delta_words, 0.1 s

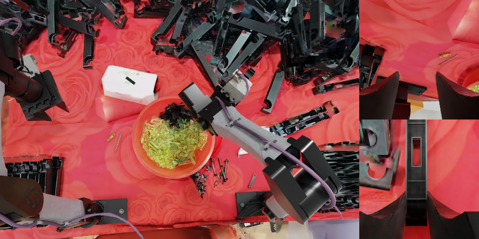R 152 760 201, 53 64 57, 73 0 -68, 26. L -347 635 136, 0 100 0, 88 0 48, 51. Camera 784, 0 98 18, 100 0 0

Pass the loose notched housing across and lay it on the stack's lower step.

R up 15 tipaway 0 close 26 L right 0 tipaway 0 open 1
